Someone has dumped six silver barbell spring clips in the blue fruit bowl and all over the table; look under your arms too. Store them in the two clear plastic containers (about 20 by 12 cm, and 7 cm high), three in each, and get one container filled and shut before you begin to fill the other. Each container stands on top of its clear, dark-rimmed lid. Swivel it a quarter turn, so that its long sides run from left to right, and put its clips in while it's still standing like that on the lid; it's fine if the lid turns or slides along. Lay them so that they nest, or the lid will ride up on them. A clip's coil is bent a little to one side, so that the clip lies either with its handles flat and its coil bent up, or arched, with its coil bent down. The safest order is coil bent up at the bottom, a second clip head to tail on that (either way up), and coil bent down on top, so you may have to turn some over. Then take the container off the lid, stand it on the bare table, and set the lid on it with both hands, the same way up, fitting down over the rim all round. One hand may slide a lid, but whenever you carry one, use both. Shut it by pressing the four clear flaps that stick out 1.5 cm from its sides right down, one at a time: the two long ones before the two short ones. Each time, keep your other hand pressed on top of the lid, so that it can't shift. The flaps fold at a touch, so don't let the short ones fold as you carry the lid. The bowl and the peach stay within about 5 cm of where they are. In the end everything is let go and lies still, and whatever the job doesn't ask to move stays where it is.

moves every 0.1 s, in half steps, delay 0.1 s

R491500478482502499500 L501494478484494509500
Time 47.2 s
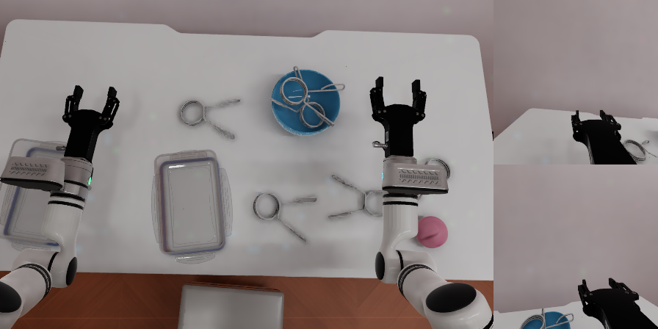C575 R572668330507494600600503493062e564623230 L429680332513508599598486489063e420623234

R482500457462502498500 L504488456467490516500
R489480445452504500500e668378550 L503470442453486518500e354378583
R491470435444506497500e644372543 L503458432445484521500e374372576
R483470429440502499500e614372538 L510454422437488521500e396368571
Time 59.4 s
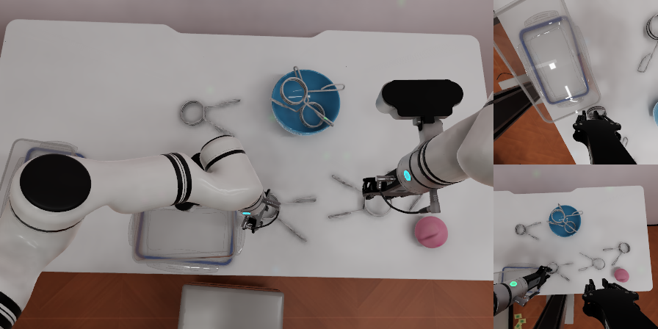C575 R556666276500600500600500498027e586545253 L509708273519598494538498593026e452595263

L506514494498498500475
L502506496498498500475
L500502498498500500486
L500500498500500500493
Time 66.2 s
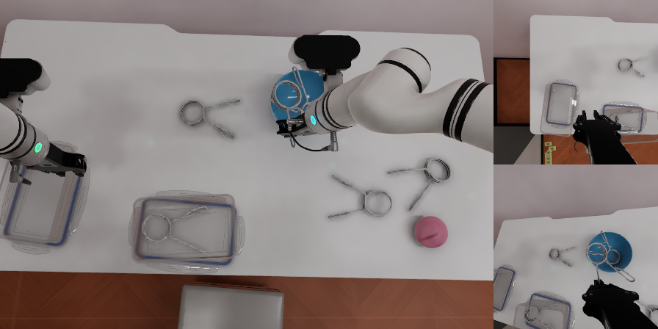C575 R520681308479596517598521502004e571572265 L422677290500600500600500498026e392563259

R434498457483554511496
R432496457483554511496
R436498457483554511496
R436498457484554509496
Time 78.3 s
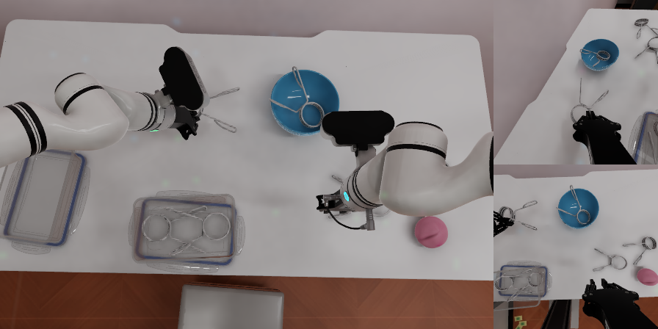C575 R541682273500600500600500499022e578562262 L475692320528591529540516410006e416587268

L479470389484500509496
L482486375482502509496
L486486377484498507496
L486488375484498507496
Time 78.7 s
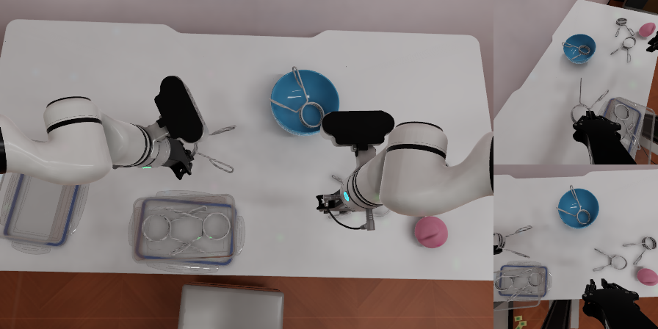C575 R541682273500600500600500499022e578562262 L473686296524596517541506409006e410578268

L484488375482500509496
L484488375482500509496
L486488375482498509496
L490518413488500505496
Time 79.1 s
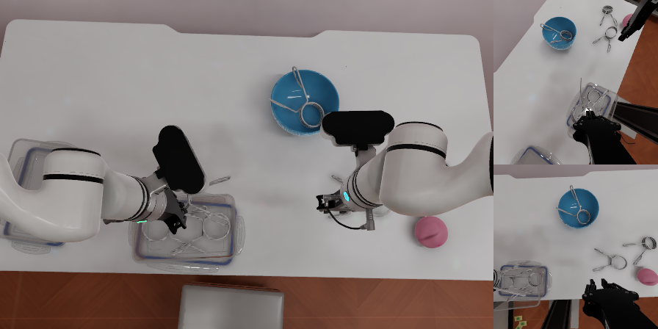C575 R541682273500600500600500499022e578562262 L470684270518598505544496410006e408577268

L496548450494502504496
L499564480
L502564490
L502550498
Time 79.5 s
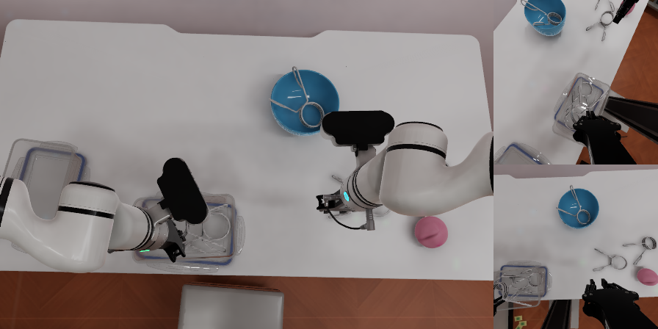C575 R541682273500600500600500499022e578562262 L469693261515599501543494410005e410584267

L502534496
L504514498500500498514
L500504498500500500513
L500500498500500500511
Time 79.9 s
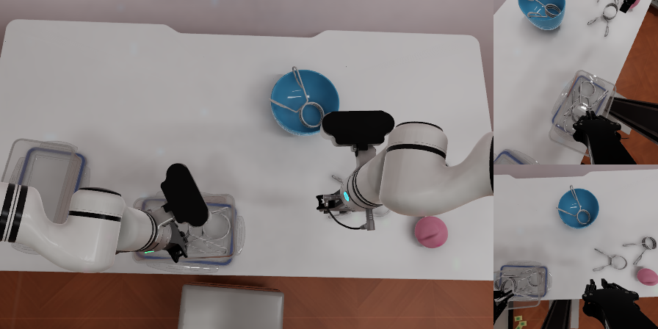C575 R541682273500600500600500499022e578562262 L469698261516599500543493410011e410588265

hold
hold
hold
hold
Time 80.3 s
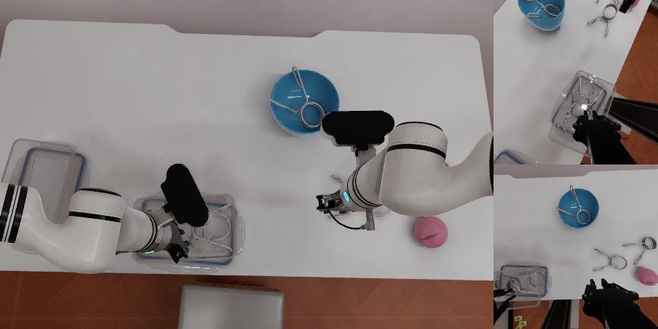C575 R541682273500600500600500499022e578562262 L470698261516599501543493410018e410588266

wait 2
L498472500
L494444500
L498444490504522508500
L503458472507544516500
L518474455505558520505
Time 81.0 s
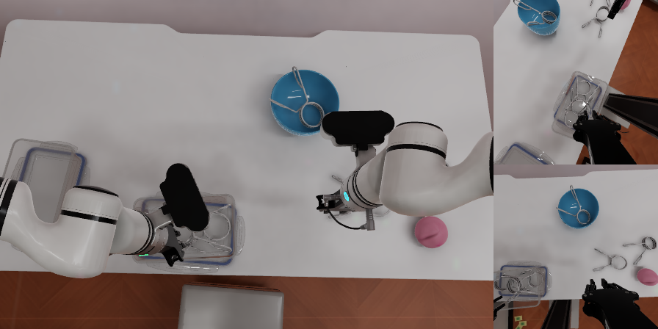C575 R541682273500600500600500499022e578562262 L469690259512599500535496406018e413582268

L521488447503564522505
L514496469501540514500
L506500490500514504500
L498500504
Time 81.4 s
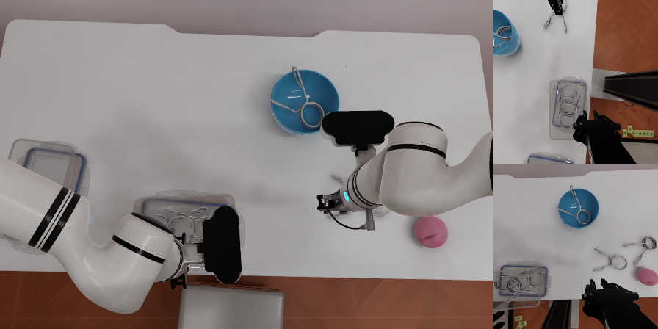C575 R541682273500600500600500499022e578562262 L472687251501600500503499400022e428580272

hold
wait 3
L498520502
L498534502
L500536496
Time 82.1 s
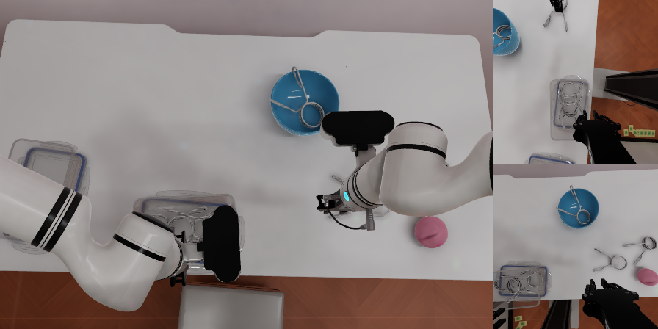C575 R541682273500600500600500499022e578562262 L471689252500600500503500400022e428581272

L504528494
L502524496
L502520498
L502518498
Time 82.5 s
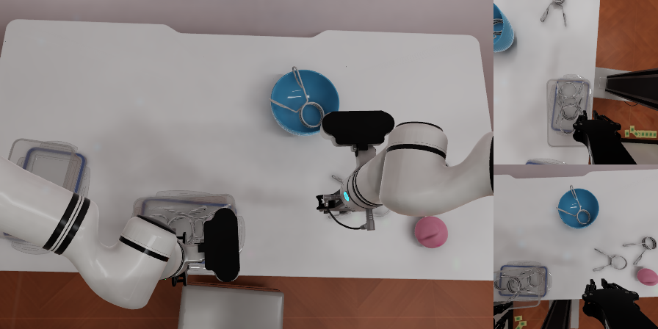C575 R541682273500600500600500499022e578562262 L471695251500600500503500400022e429585271

L502518498
L500516498
L502512496
L502506500500500500478
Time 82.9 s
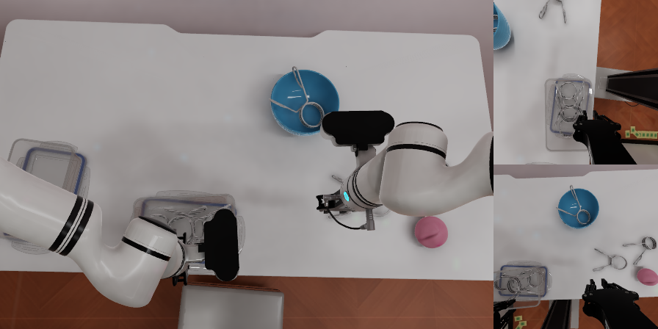C575 R541682273500600500600500499022e578562262 L471698252500600500503500400022e429587270

L502502504500500500478
L502502504500500500489
hold
hold
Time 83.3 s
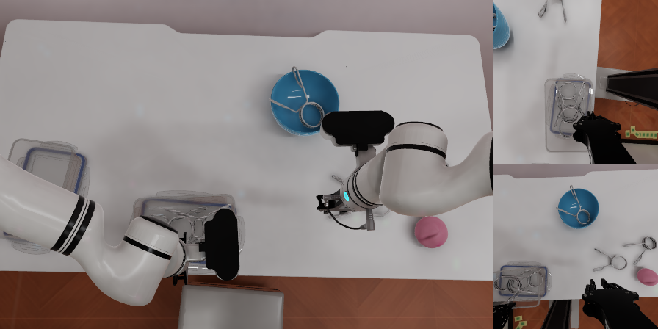C575 R541682273500600500600500499022e578562262 L471698252500600500503500400002e429587270

hold
L502480502
L502460502
L507460528500502500499
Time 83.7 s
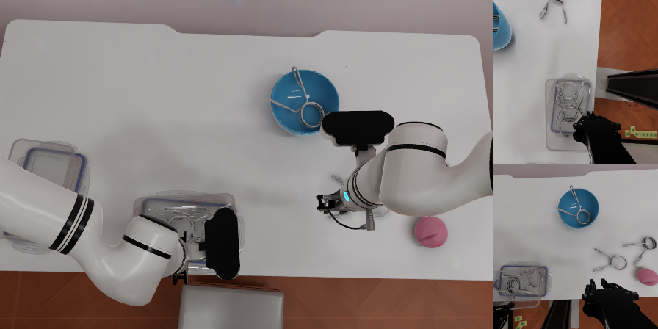C575 R541682273500600500600500499022e578562262 L471696252500600500503500400002e429585271

L511472557500506500500
L516486579504504498500
L516494579502502500500
L511498555
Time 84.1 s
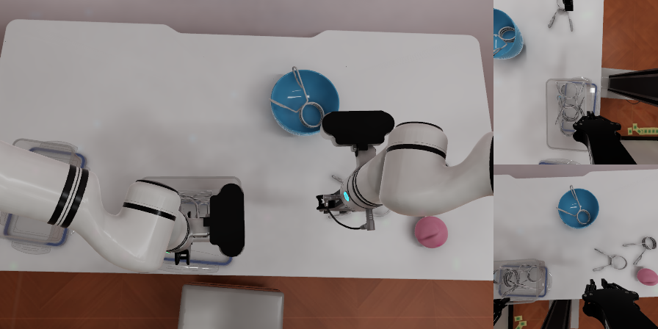C575 R541682273500600500600500499022e578562262 L473692262500600499499499400002e429580272

L513500557502502498500
L515502561500506498500
L515500555
L515500553500502500500
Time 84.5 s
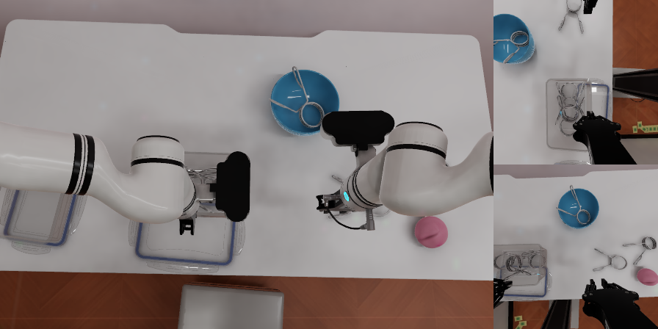C575 R541682273500600500600500499022e578562262 L475692274500600500496500400002e430579273

L515500559500506500500
L513500555
L510504543500502500500
L512508541
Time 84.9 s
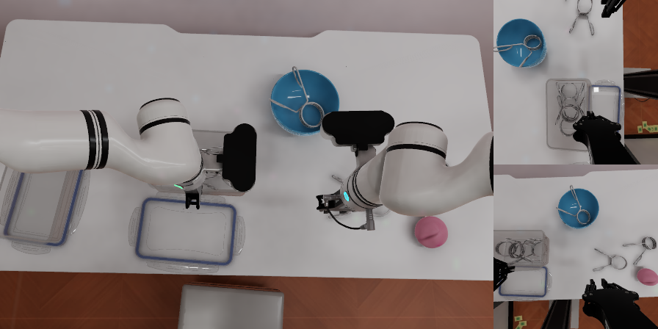C575 R541682273500600500600500499022e578562262 L478692285500600500493500400002e433580272

L512508545500502500500
L507504522
L506512504
L504520500
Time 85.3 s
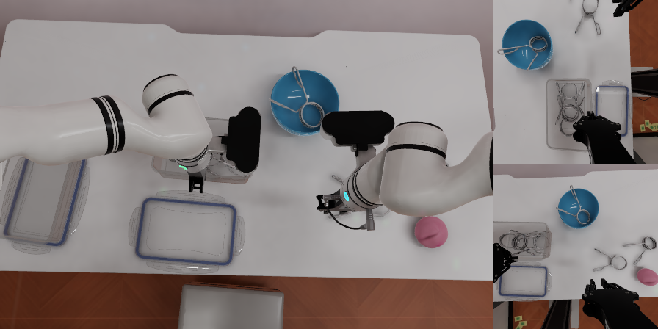C575 R541682273500600500600500499022e578562262 L479693291500600500491500400002e437583271

L502524500
L500518500
L502514500
L502514502
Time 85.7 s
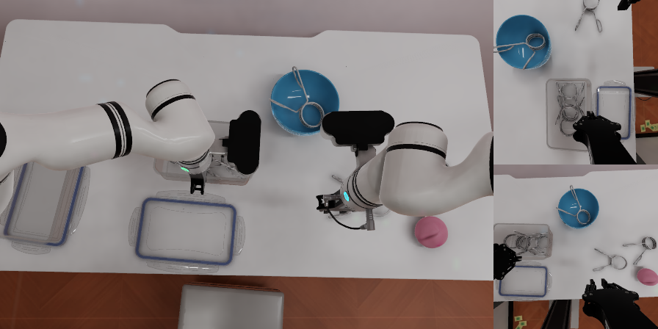C575 R541682273500600500600500499022e578562262 L479697291500600500491500400002e438585271

L502512500
L500514500
L500516500
L500512498
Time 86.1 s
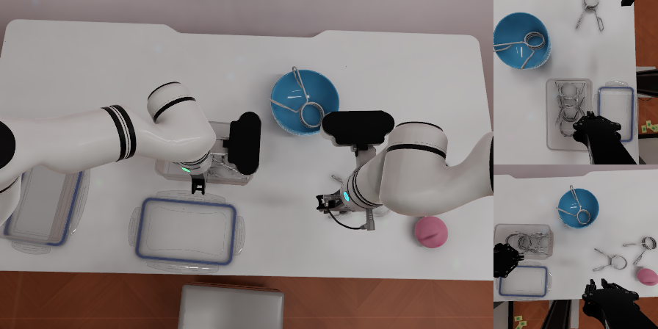C575 R541682273500600500600500499022e578562262 L479699292500600500491500400002e439587270

L500506498500500500521
L500502498500500500521
L500502498500500500515
hold
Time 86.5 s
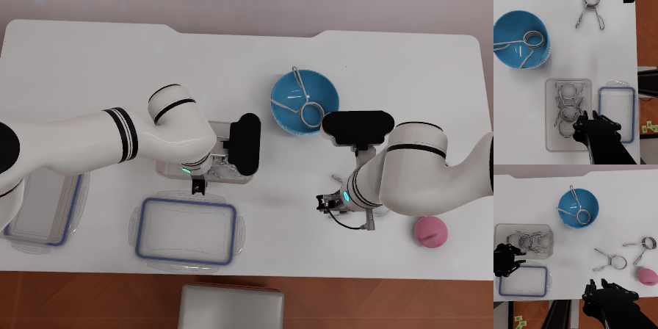C575 R541682273500600500600500499022e578562262 L479700292500600500491500400020e439588270

hold
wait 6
L500470500
L500440500
L486440507504476500500
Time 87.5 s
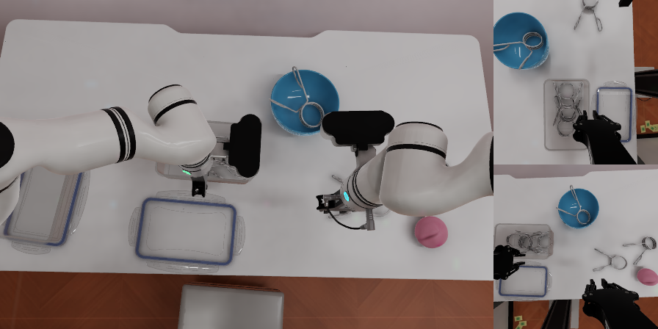C575 R541682273500600500600500499022e578562262 L480697290500600499491499400021e438586270

L470456507506450500500
L460476502506438498500
L456490502508432498500
R463520478498484500500 L456496500508430498500
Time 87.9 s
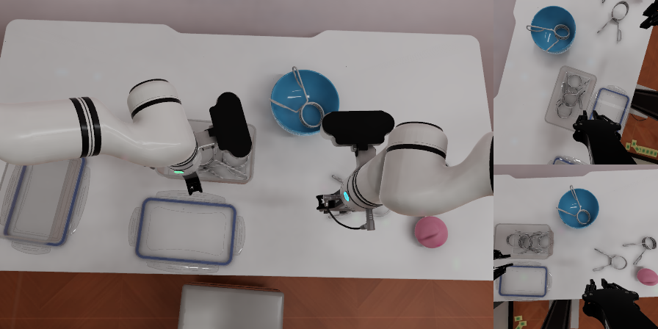C575 R541682273500600500600500499022e577563263 L475690290501600503530503405021e430580272

R426540458496468502500 L458496498508432496500
R401550441496460504500 L458496498506432494500
R405550441496460502500 L456496498506430494500
R405550439496458502495 L458496500506428494495
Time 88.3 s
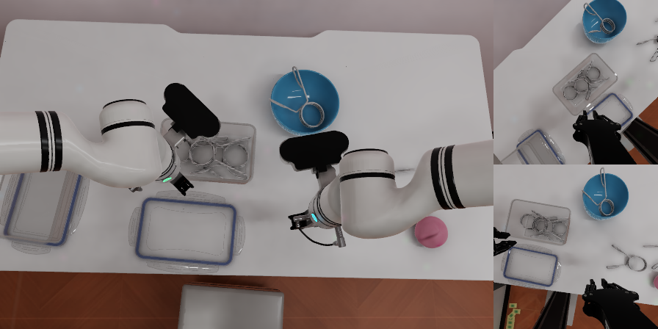C575 R527689265499600498598501518022e567570266 L467689289501600508574505433021e421579271

R407550441496458502500 L458496498506430492495
R407550439496458504494 L456496498508430492495
R407550439496460504500 L454498496506432492500
R407550437496460504495 L454514496506432490500
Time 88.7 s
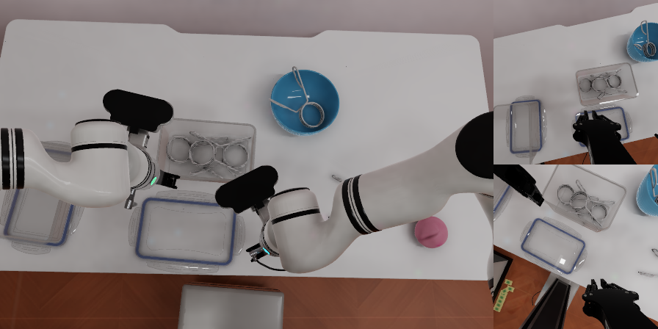C575 R509699255498600496589503545017e550580267 L459689289501599514598502481016e413581269

R405550437496460504500 L450530498507430488500
R442530457496476502500 L446578491504440490500
R477508477496494500500e485518489 L446616491504452492500
Re504508498 L469582486500474496500
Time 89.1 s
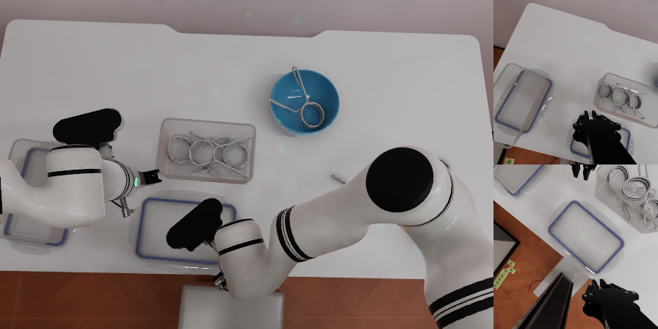C575 R495706246498600493577506563013e536589263 L449699289501598519596494527015e405588263

L492528490498492498500
L506500504
hold
hold
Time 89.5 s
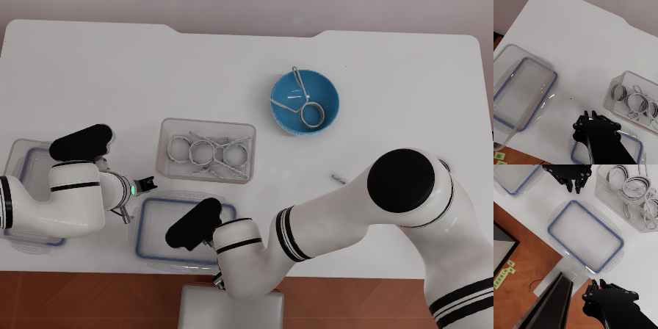C575 R495706246498600493578506563013e536590263 L447706287501598519594493534015e404595259

hold
R500512500 L500510502
R502520500 L500518500
R502520498 L500520496
R500516498 L500518496
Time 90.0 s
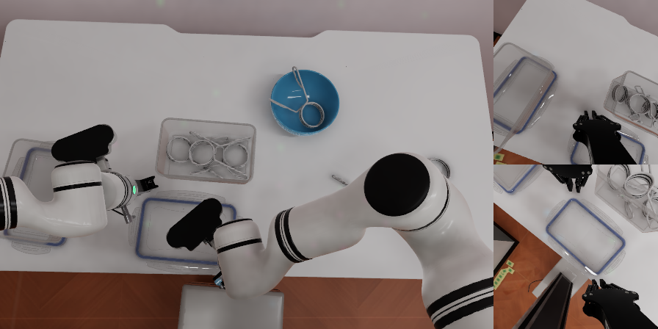C575 R495709246498600493578506563013e536591262 L447708288501598519594493534015e405596259

R500516500 L500516498
R500516500 L500516498
R500510498 L500510498
R496504500 L502506494
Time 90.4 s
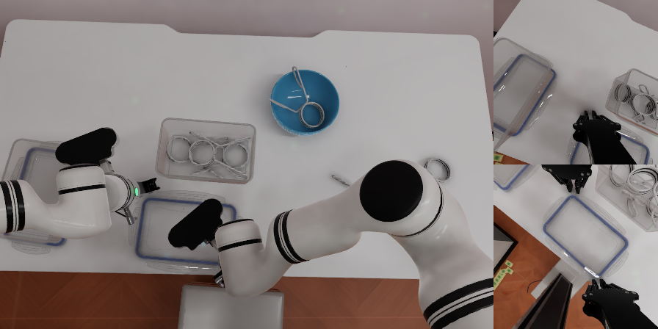C575 R495712246498600493578506563013e536593261 L447711287501598519594493534015e406598258

R494502506 L504504492
R494500504 L502502492
L500500494
L500500496
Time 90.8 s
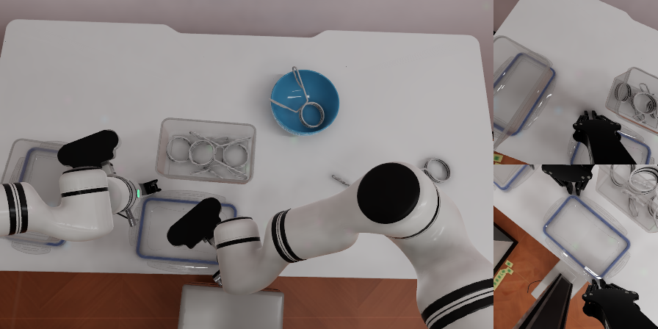C575 R495712247498600493578506563013e535594261 L448712287501598519594493534015e406598258

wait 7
L502502498
hold
hold
hold
R494500506 L508500496
R494500506 L508500494
R494494506 L508494494
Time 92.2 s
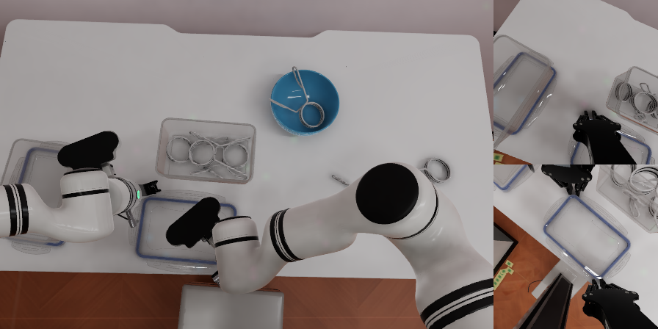C575 R494712247499600492578506563013e535594261 L447712286500598519594493534015e406599258

R496488504 L512488493
R496472506 L512472495
R496460508 L512458497
R495448512 L510446498
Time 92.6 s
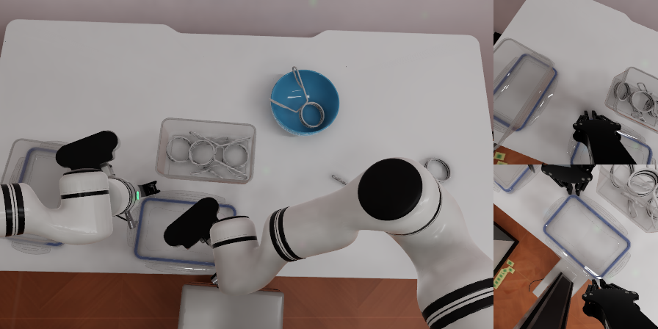C575 R494709246499600492578506562013e535591262 L447708286499598519594494534015e405597258

R498442510 L512442499
R497462512 L510462498
R497486512 L510486498
R498498510 L510498494
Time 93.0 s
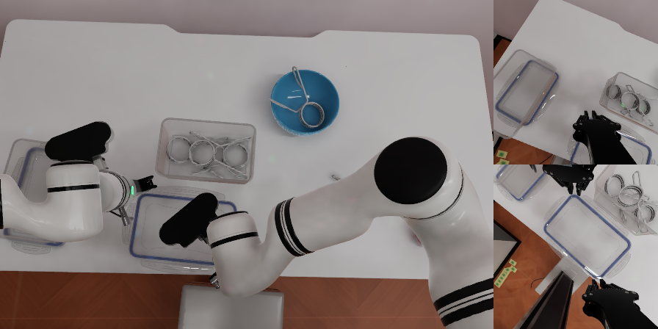C575 R494701246499600492578506563013e536585265 L447700286499598520594494534015e403591260

R496498508 L510498494
R496498508 L510498494
R496498508 L510498494
R496500508 L510498494
R496500508 L510498494
R496498508 L510498494
R498498508 L512498495
R498498508 L512498495
R496498508 L512500495
R498476510 L512476497
R499454514 L512454501
R504452540504498502500 L519450527
R509460563 L522460549
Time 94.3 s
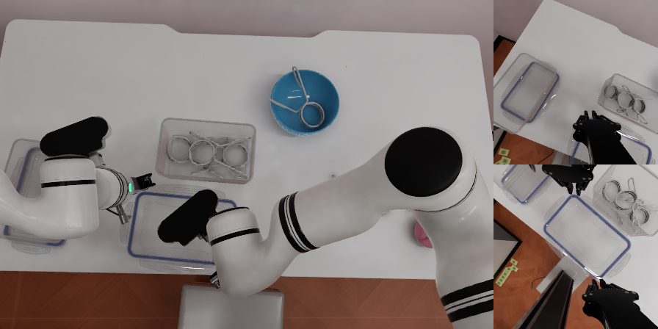C575 R494695247499600492577506563013e538582266 L448695287499598519594494534016e403588262

R514474579 L527474563
R516484583 L529486567
R518490581 L533492566
R512494551 L526494539
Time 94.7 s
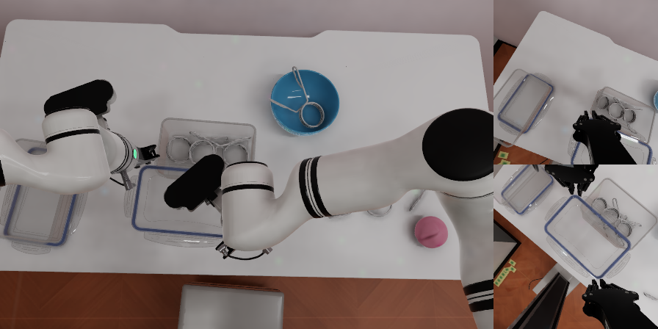C575 R498691261499600493576506565013e543578268 L450690300499598519594494534016e408585265

R510498551 L526498539500498498500
R511500561 L530502551
R516500577 L535500568
R510500547 L528500535
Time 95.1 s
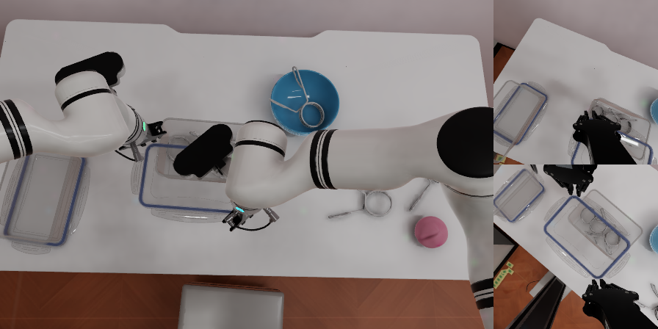C575 R501690272499600493576505565013e545578268 L453690311498598520594495534016e415585268

R510504545500502502500 L526504535
R509508557 L530510549498498496500
R511508559 L532508552
R504514534 L527514529
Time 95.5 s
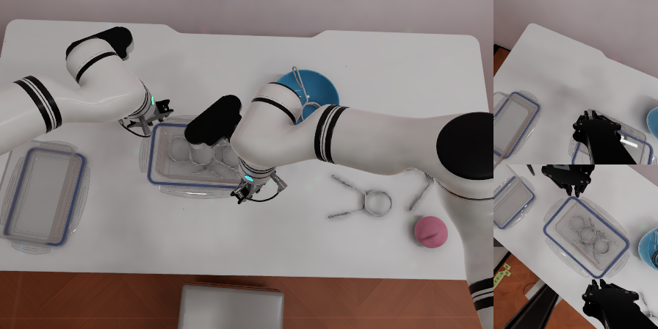C575 R504691284499600493576505565013e545581267 L456691321499598520594494535016e424587269

R501518524 L525518521
R497516512 L522518509
R494514502 L518514497
R492512498 L514512493
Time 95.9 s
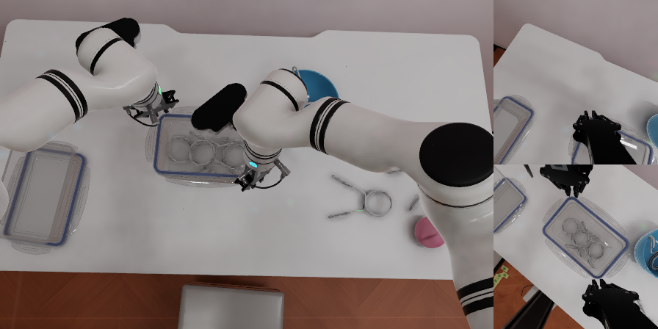C575 R505694288499600493577505564013e543584266 L457694326499598520593494536016e431590269

R492510500 L514512495
R490510500 L512510495
R492508502 L512508493
R492506502 L514506493
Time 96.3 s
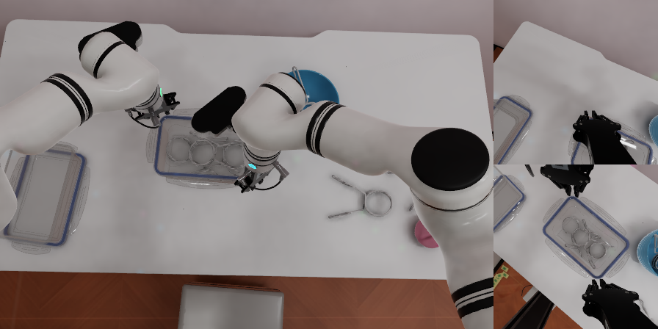C575 R505696288499600493577505564013e542586266 L458696326499598520593494535016e433591269

R492504502 L512504493
R496502498 L517502489
R498502492 L521502483
R509502482 L529502471
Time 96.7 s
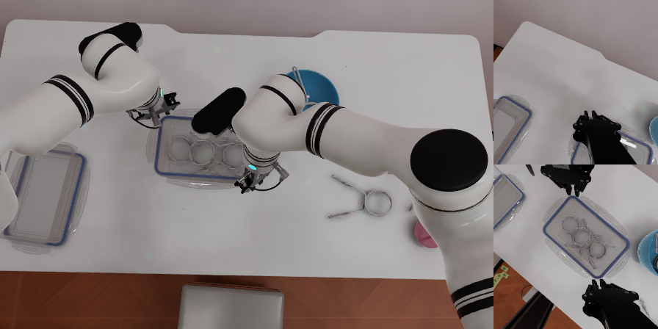C575 R506697287499600493577505564013e543586266 L458696326499598521593494536016e433591269

R517500477 L534502464
R527500471 L544502454
R536500468e558496501 L549502448
R546500464e566496497 L559500445
